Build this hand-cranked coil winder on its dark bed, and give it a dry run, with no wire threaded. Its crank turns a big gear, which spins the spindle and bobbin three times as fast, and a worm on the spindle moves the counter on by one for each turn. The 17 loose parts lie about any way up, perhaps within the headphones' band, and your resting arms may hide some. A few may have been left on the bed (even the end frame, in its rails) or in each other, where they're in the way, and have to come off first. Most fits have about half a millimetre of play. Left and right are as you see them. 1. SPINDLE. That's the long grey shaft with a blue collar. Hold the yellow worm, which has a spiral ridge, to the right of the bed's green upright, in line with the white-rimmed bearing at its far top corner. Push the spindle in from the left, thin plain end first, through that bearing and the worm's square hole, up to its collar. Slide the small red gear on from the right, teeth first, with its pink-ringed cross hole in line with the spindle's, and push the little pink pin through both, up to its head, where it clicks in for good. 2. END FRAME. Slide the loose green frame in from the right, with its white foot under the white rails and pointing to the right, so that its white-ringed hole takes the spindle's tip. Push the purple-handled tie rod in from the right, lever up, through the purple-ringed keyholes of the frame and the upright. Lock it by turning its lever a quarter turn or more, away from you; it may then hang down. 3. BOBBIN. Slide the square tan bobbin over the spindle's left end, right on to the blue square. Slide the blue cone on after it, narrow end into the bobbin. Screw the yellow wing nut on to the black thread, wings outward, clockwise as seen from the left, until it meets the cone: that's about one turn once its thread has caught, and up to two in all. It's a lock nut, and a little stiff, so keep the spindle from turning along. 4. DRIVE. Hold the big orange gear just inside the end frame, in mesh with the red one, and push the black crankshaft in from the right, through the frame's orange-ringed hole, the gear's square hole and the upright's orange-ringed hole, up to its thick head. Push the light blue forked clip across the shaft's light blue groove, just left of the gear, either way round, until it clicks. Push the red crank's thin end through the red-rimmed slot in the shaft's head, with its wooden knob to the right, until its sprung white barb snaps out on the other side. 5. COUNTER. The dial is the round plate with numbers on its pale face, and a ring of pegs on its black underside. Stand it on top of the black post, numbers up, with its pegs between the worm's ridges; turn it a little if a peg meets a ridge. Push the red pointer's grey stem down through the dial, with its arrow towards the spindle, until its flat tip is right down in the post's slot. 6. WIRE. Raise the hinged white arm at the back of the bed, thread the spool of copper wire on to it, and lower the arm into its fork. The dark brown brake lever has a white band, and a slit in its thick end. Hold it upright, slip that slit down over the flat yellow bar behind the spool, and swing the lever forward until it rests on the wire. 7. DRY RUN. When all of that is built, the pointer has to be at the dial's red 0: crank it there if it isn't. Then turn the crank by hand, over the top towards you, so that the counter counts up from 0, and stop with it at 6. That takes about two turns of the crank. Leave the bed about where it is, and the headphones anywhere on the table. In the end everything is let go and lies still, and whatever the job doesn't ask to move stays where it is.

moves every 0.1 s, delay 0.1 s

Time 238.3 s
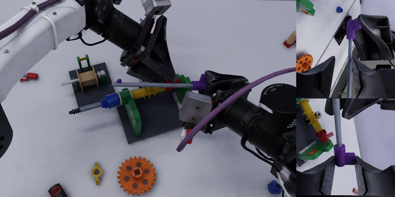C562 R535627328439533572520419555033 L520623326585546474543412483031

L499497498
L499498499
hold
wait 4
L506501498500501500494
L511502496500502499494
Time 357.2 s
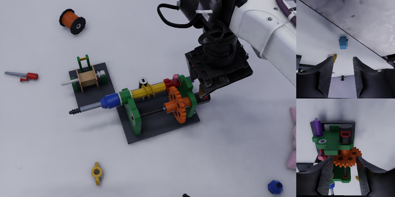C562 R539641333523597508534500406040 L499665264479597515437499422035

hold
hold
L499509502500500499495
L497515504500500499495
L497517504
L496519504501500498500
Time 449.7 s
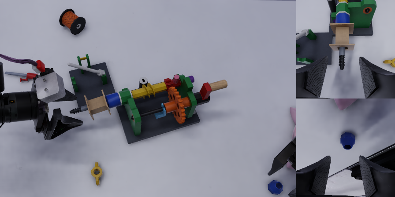C562 R585665287496600500565503424052 L472653324587537532533504406058

R504503497
R503502499
hold
hold
hold
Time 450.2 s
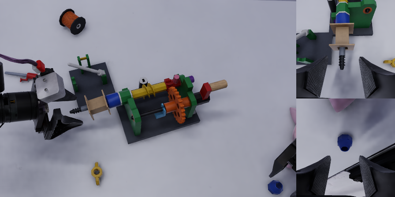C562 R586666287498600499565501424052 L472653324587537532533504406058

hold
hold
R499508500500501501494
R500515501499502501494
R500516501499503501495
R500515503499503501500
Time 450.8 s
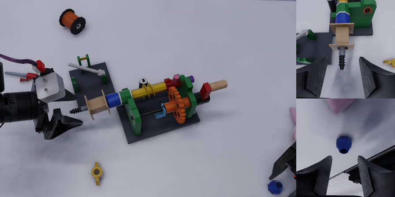C562 R586668286498600498565500424047 L472653324587537532533504406058

R501513505501503501500
R501512505501503501500
R501511504501504501500
R500510504501503501500
R499510503501503501500
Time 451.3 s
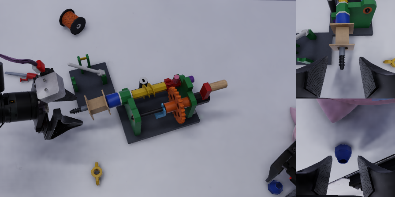C562 R587673286498600498565499424046 L472653324587537532533504406058

R499510503500503501500
R499508503500503501500
R499505503500503501500
R499503503
R499501502
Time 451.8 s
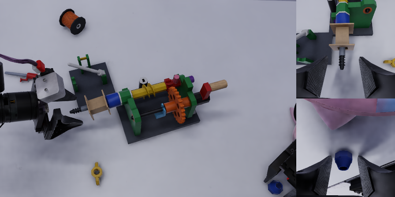C562 R587676287498600498564500423046 L472653324587537532533504406058

R498501501
hold
hold
hold
hold
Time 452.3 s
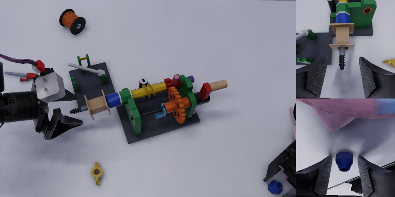C562 R587676287498600498563499422046 L472653324587537532533504406058

hold
R500500499500500500460
R500500499500499500460
R500500500500499500467
R500500500500499500472
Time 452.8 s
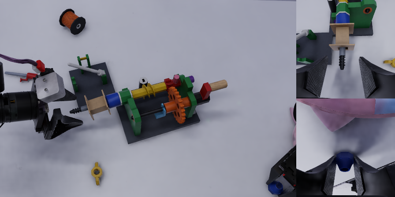C562 R587676287498600498562499422029 L472653324587537532533504406058

R500500500500499500471
R500500500500500500471
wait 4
R500485501501500501490 L503484504499499497494
R499470502 L506468509498498494494
R491459519505499505490 L513453518496498486500
R483453539509498509490 L519444523492497480500
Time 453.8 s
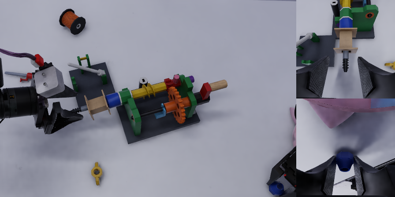C562 R587674287498600497562500422030 L473648327588534533534504406052

R475459544510497512490 L522450519490499478500
R469467541508497514490 L522458516489501479500
R467471536507497514490 L521465512489502480500
R475478526505498511490 L516474506492502485500
R474476528506498511490 L516472504493504486500
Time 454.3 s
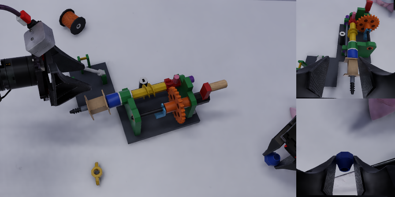C562 R580662301487599508564515425030 L478633335593516533536487407052

R472474530506498512490 L517470503493506486500
R468470535507497514490 L519467504492507485500
R473474529506498512490 L516475502493505488500
R471474527506498512490 L516476498493506489500
R468472526506497513490 L515475496492508489500
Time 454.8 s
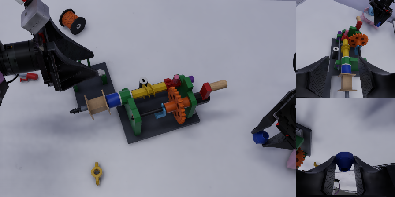C562 R573656311475596514563527427030 L483625337596504527527473408052

R463467531507496514490 L516472496491509488500
R470472526506497512490 L513478497493507490500
R468472524505496513490 L513480492492508491500
R465471523504496514490 L514480489491510492500
R459466527505495516490 L515478489490511491500
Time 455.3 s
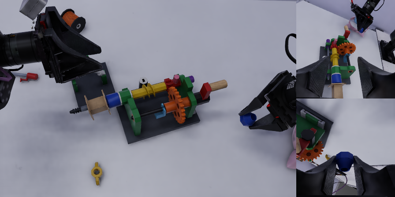C562 R564649319464592517562537431030 L486618336598495517514462408052

R466470521505495514490 L513482491492509493500
R465470519505495514490 L516485493493506495500
R462469518504495515490 L520487494495504496500
R456466522505493517490 L525487496496503496500
R463470518505494515490 L521491498496501497500
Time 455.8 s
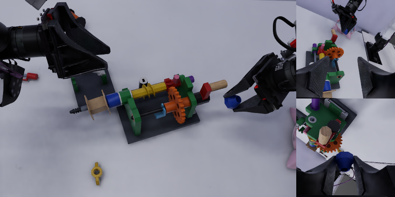C562 R553642327452586518560547436030 L491613333599491506501456410052

R462469517504494516490 L514496502496498497500
R459468517504493517490 L507497505496496498500
R452463520505492519490 L505498506496495498500
R459468515505493516490 L505498506496495498500
R459468512505492517490 L505497506496495498500
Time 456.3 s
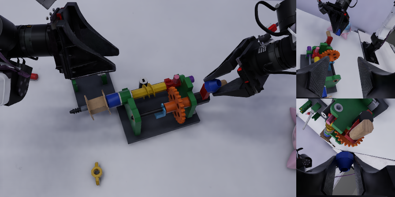C562 R541636332439577515557557440030 L494612332599490502498455411052

R457466512504492518490 L504497505497496498500
R451463514505490520490 L503498504498497498500
R446462511504488521490 L502498502
R446461507503487522490
R450461505503488521490
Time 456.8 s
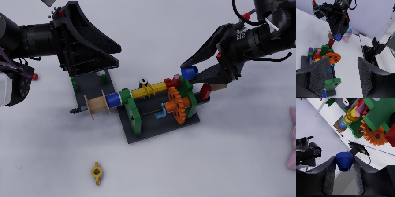C562 R527630336426567510552566445030 L495612334599488507500453412052

R451461502502488521490
R455462500502488520490
R459464498502488519490
R465466498502489517490
R475471498502492514490
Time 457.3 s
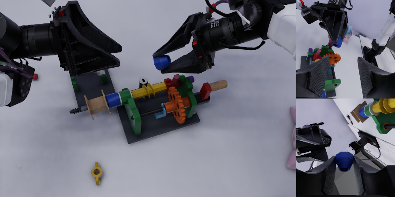C562 R513623337415553500546573450030 L495612334599488507501452412052

R479473497502492513490
R480474496503493512490
R480475496503492511490
R480475496503492511490 L499501499
R481475496503492510490 L499502499
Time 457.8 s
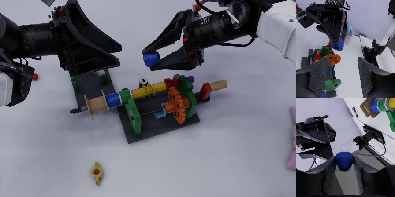C562 R508620336412547495543576451030 L495611334599488507501453412052

R482477496502493510490 L499502499
R483477495502493510490 L500502499
R484478495502494510490 L500502499
R487479496503494509490 L499502499
R489480497503495508490
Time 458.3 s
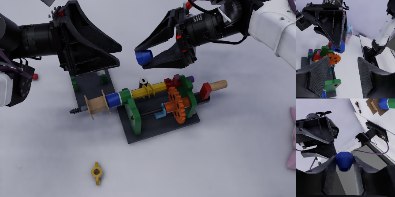C562 R504618336410543491541577452030 L495611333599488507500453412052

R491481497503495507490
R491482497503496507490
R491482497504496506490
R492482496503496506490
R493484496503496506490
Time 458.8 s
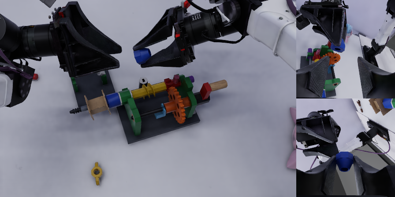C562 R503617336409541490540578452030 L495612333599488506500453412052

R495488498502497504490
R498494499
R500498501
hold
R501504500
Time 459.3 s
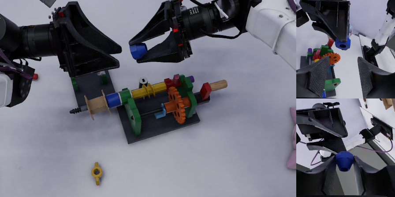C562 R501613335408537488538581456030 L495612333599488506500453412052

R501503500
R501503500
R501502500
R501502500
R501502500
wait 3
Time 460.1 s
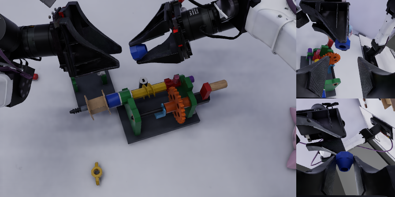C562 R501613335408537488538581455030 L495612333599488506500453412052

L508499501500502499494
L514497502501503499494
L515497503501503499495
L517494504502503498500
L515490506503502498500
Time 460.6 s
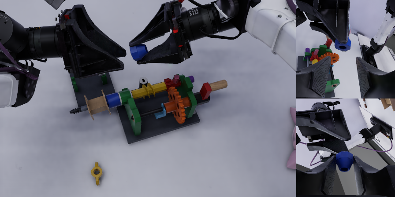C562 R501613335408537488538581455030 L498613332599488504498452413046

L514490507503501497500
L512490506503501498500
L511491506503500498500
L511490506503499498500
L512490507502499498500
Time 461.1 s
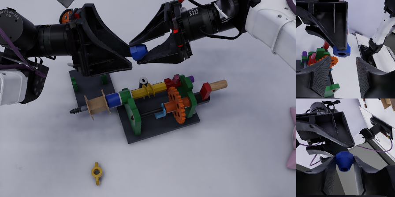C562 R501613335408537488538581455030 L501613332599488500494453412046

L512491507501498498500
L509492508
L507494508501498499500
L505494509501498499500
L504494509502498499500
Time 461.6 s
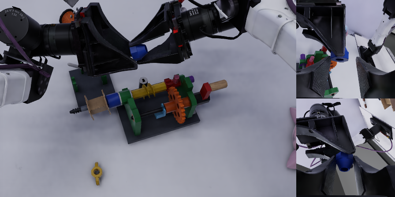C562 R501613335408537488538581455030 L504612332599487499493452412046

L504494508502498499500
L504495508502498499500
L504496507
L503498504
L501500502
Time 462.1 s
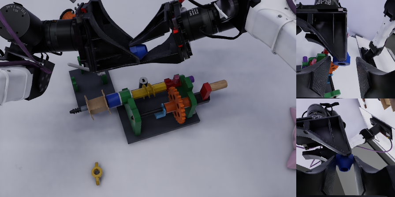C562 R501614335408537488539581455030 L505610334599486500494454412046

hold
hold
hold
L500500500500500500460
L500500500500500500460
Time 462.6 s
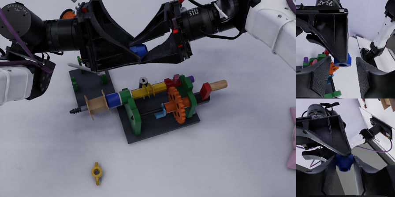C562 R501614335408537488539581455030 L505610334599486501494454411040

L500500500500500500467
L500500499500500500471
L500500499500500500471
L500500499500500500471
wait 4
R500500500501500500517
R500500500501500500517
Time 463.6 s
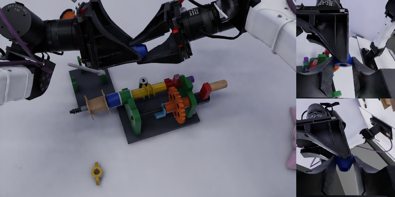C562 R501613335408537488538581455030 L505610334599486501494454411030

R500500500501500500516
hold
hold
hold
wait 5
R511496500 L488508506503496503490
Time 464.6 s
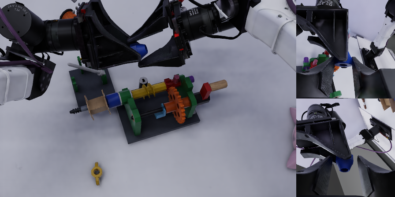C562 R501614335408537488539581456045 L505610334599486501494454411030

R522491502 L476516512506491507490
R520491500 L477514511505492507490
R523489502 L469513510508490508490
R522491499496500501500 L465512509511491509490
R521491497495499501500 L461519506511490511490
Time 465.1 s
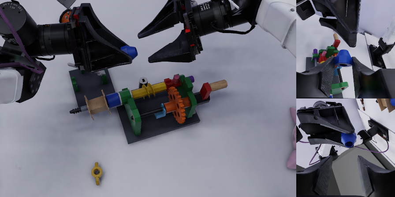C562 R507611337408539491539582459045 L499616337599493508505457410030

R516493497495499502500 L457523503511491512490
R510495496495498502500 L457526498510492513490
R504497494494498502500 L458528493510494513490
R502497495494498503500 L469520492508497510490
R501496496495499503500 L470520487508498509490
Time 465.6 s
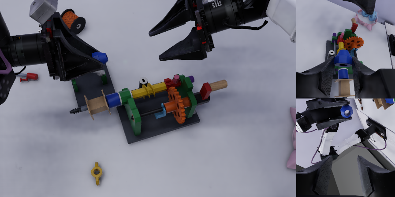C562 R511610337409540491540582459045 L484625339597505522523469408030

R501496496495499503500 L470521483507499509490
R501496497496499503500 L464524478508499510490
R501498498496499502500 L472515483507500507490
L474514477507501507490
L476516471506503506490
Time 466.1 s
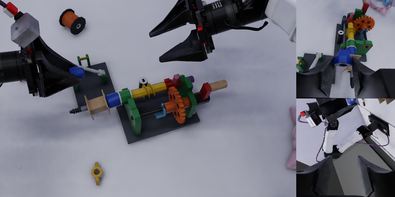C562 R511610336408537488539581456045 L473634335594515529532480407030

L471519465506502507490
L478512472506502504490
L482512467506504503490
L485512463506505502490
L481514457507504503490
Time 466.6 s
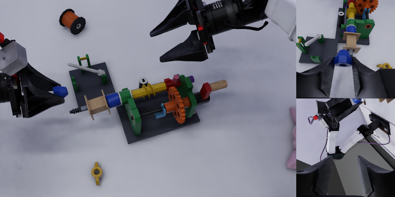C562 R511610336408537487538581455045 L464641327591524533536490407030

L487507465505504500490
L493512468507505500490
L498517474507506500490
L498519476506505499490
L502512491505504498490
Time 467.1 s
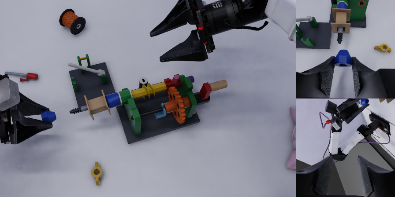C562 R511610336408537487538581455045 L458649316590530533535499406030

L505505504505503497490
L507502512504502496490
L506502512503501495490
L507501510501501495490
L507499509500501495490
